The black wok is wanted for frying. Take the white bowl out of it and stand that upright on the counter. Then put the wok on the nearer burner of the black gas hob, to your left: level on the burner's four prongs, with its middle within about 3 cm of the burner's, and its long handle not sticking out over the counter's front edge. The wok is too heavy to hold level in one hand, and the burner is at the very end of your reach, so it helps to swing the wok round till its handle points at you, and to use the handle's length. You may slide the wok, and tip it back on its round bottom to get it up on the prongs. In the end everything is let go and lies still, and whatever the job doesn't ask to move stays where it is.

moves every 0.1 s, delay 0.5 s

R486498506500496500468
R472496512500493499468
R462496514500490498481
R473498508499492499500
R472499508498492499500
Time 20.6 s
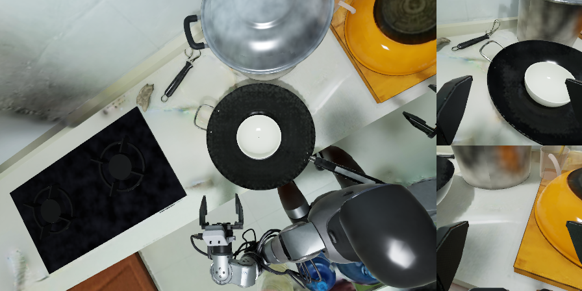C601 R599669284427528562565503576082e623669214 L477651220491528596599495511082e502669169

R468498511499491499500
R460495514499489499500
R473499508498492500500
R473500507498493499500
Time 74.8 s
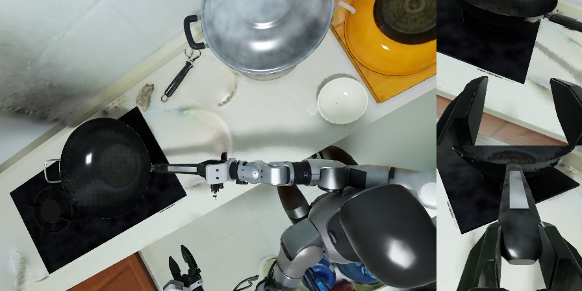C601 R456667234407535497496500600024e545651236 L441661174440542568568481571054e511651153

R497491494502498504490
R497491494502498504490
R498491494502498503490
R498491494502498503490
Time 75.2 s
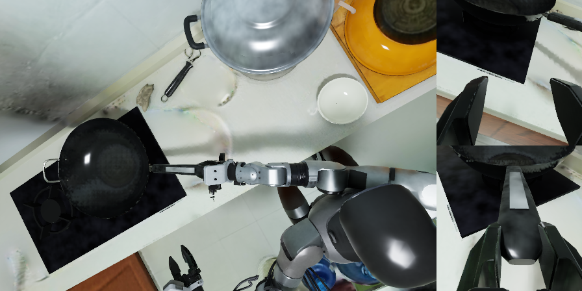C601 R455667233406534497497500600024e545649235 L441661174440542568568481571054e511651153

R498491494502498504490
R498491494502498504490
R497491494502498503490
R497491494502498503490
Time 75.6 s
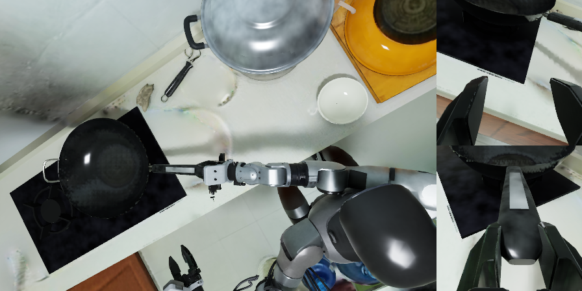C601 R455667233406534497497500600024e545649235 L441661174440542568568481571054e511651153

R497491494502498503490
R498492494501498504490
R498492494501498504490
R498491494502498504490
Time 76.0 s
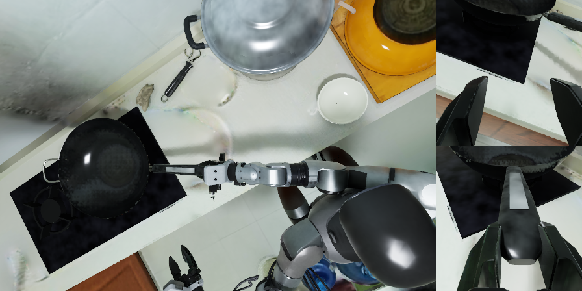C601 R455667233406534497497501600024e545649235 L441661174440542568568481571054e511651153

R498491494502498503490
R498491494502498503490
R498491494502498503540
R498491494502498503540
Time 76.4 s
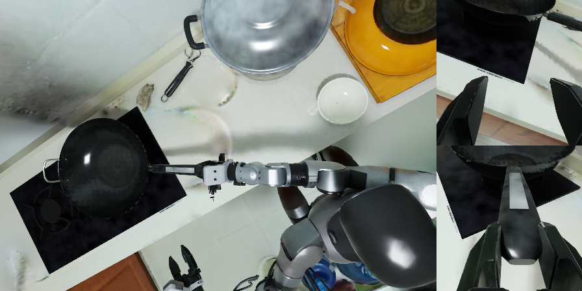C601 R455667233406534497497501600024e545649235 L441661174440542568568481571054e511651153

R498492494502498503537
R498493495502498502517
R498493495502498502500
R498494495502499502500
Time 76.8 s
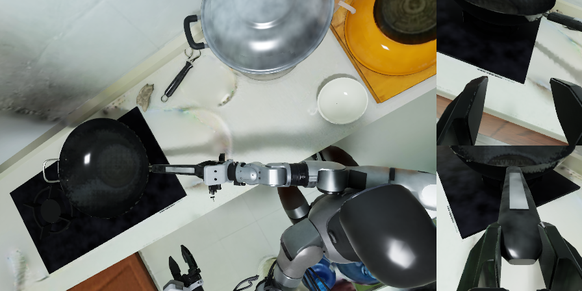C601 R455667233406533497497501600028e545649235 L441661174440542568568481571054e511651153

R499496495
R499496495
R499495495
R499494496502498502500
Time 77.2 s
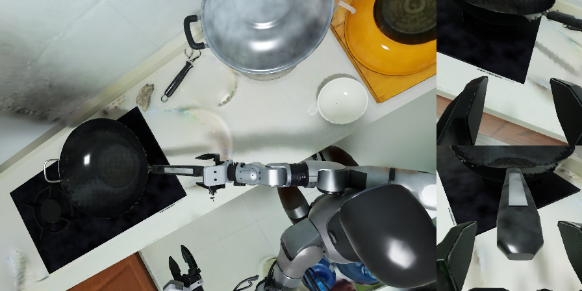C601 R454666233406533497496500600068e545649235 L441661174440542568568481571054e511651153

R513489496502498502500
R513490495502498502500e508521503 Le501501500
R520481494504498503500
R512483493506497502500e506510504 Le501501500
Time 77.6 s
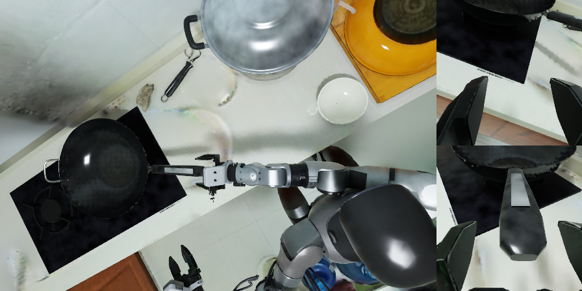C601 R454666232406533496496501600068e545649235 L441661174440542568568481571054e511651153

R508487491503497502500e504506504 Le501501500
R511489492503498502500
R512490492501498502500
R508490492502497502500e503505503 Le501501500
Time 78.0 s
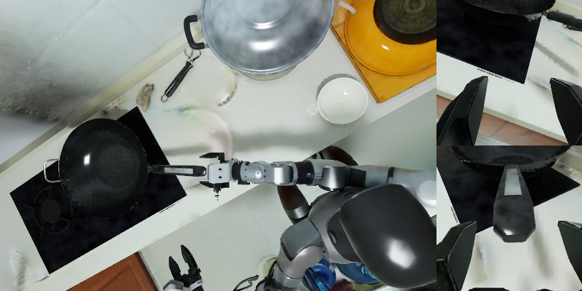C601 R458666233406533497498503600068e547655236 L441661174440542568568481571054e511651153

R510490492502497501500
R514490493
R516488492
R514489492502498502500
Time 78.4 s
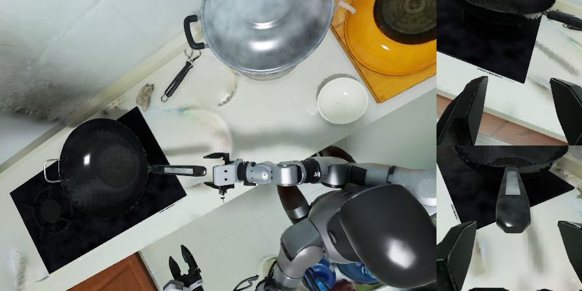C601 R462663234405532497497501600068e549658238 L441662174440542568568481571054e511651153

R511491492502498502500
R506494493e502501503 Le501501500
R505494493
R506495493
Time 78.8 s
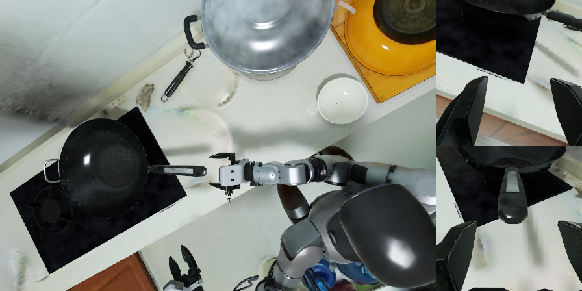C601 R467661234405532497497501600068e551660239 L441661174440542568568481571054e511651153

R507492492
R507494493
R507494494
R504496494
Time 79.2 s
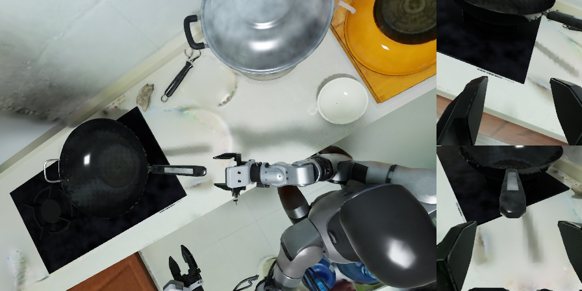C601 R470659234405532497497500600068e552662239 L441661174440542568568481571054e511651153

R502497494
R501498494
R500498494
R500498494
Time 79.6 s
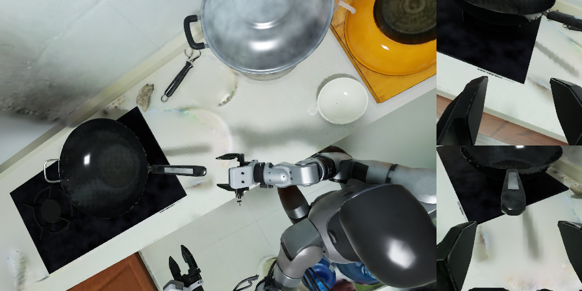C601 R472658234405531497496499600068e552662240 L441661174440542568568481571054e511651153

R500498494
R500498494
R500498494
R500498494
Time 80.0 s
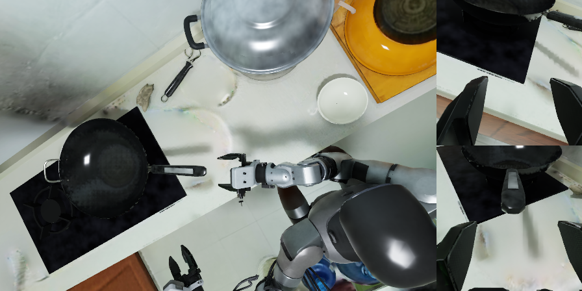C601 R473657234405531497496499600068e553663240 L441661174440542568568481571054e511651153

R500498494
R500497495
R500498497
R500499498
R500499498
R500499498
R499499498
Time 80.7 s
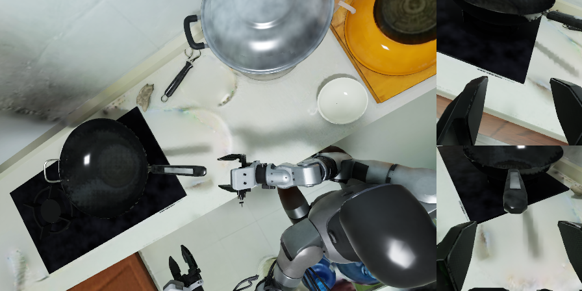C601 R473657233405531496495499600068e553663240 L441661174440542568568481571054e511651153

hold
hold
hold
R500499498
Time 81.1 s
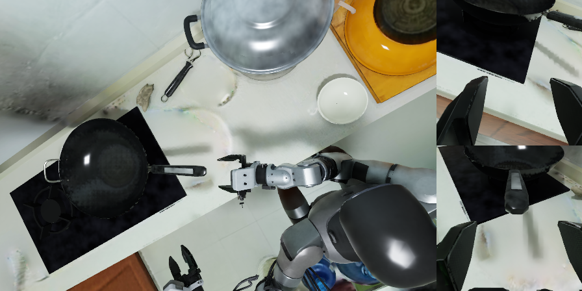C601 R473657233405531496495499600068e553663240 L441661174440542568568481571054e511651153

hold
hold
hold
hold
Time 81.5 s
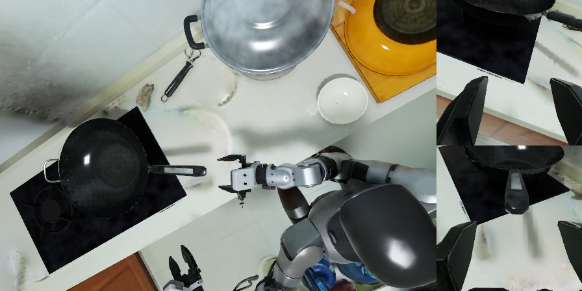C601 R473657233405531496495499600068e553663240 L441661174440542568568481571054e511651153

hold
hold
hold
hold
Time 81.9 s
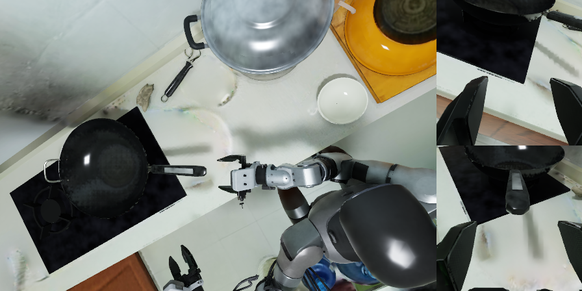C601 R473657232405531496495499600068e553663240 L441661174440542568568481571054e511651153

done
